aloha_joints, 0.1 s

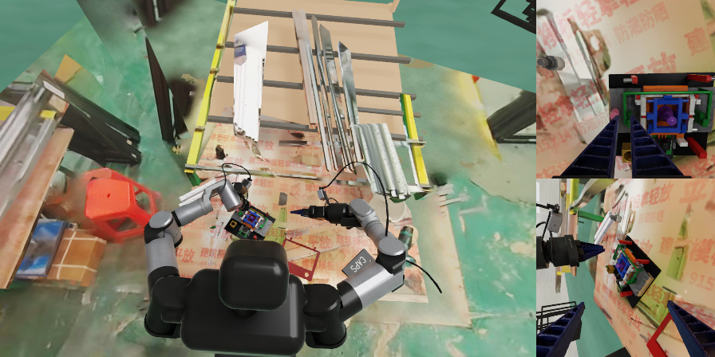R joints -60 -73 84 -75 10 -51 50, 397 -183 181, 20 83 -52, 16 -56 -82, 103. L joints -64 37 -60 -83 58 73 60, 449 87 106, 23 -12 -97, -47 -88 0, 17. Camera 10 -49 1379, 42 1 -91, 5 -100 1
[-1.111, 0.654, -1.044, -1.443, 1.005, 1.272, 1.049, 0.16, -1.042, -1.268, 1.457, -1.315, 0.183, -0.896, 0.875, 0.99]

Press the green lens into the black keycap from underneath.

[-1.123, 0.679, -1.030, -1.488, 1.020, 1.302, 1.031, 0.17, -1.042, -1.268, 1.457, -1.315, 0.183, -0.896, 0.875, 1.00]
